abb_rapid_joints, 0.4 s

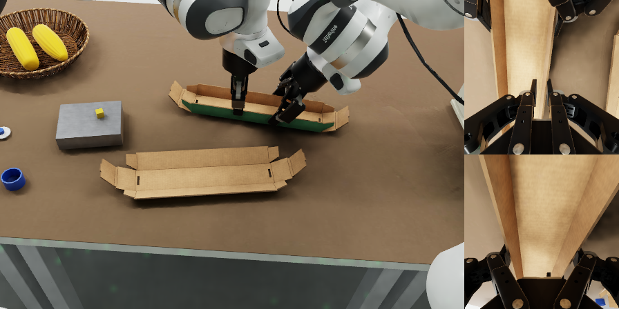R joints 3 15 17 -128 47 146 74, 517 -117 16, 3 50 -87, -100 6 0, 73. L joints -7 35 -43 -99 28 122 36, 500 -38 37, -2 -1 -100, -100 4 2, 17. Camera -246 -17 721, 66 -1 -75, 3 -100 4
T_ROB_R: MoveAbsJ [3.0,15.4,16.9,-128.3,46.9,145.8,74.4], vmax, fine, tool0;
T_ROB_R: g_MoveTo 73.4;
T_ROB_L: MoveAbsJ [-6.5,34.7,-43.2,-98.9,28.0,121.8,35.7], vmax, fine, tool0;
T_ROB_L: g_MoveTo 17.1;

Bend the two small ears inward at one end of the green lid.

T_ROB_R: MoveAbsJ [3.1,15.5,16.9,-128.1,46.9,145.6,74.9], vmax, fine, tool0;
T_ROB_R: g_MoveTo 73.2;
T_ROB_L: MoveAbsJ [0.7,28.0,-45.2,-104.4,25.2,122.4,42.0], vmax, fine, tool0;
T_ROB_L: g_MoveTo 58.6;
